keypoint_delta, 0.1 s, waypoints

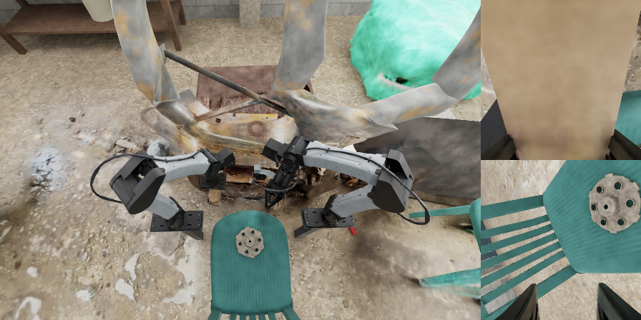R 97 705 195, -40 67 -63, 38 74 55, 41. L -119 843 303, -2 100 -3, 100 2 -4, 56. Camera 1362, -1 89 46, 100 1 0

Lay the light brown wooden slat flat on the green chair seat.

R501501499501503503498496499 L565497398458499489550502521
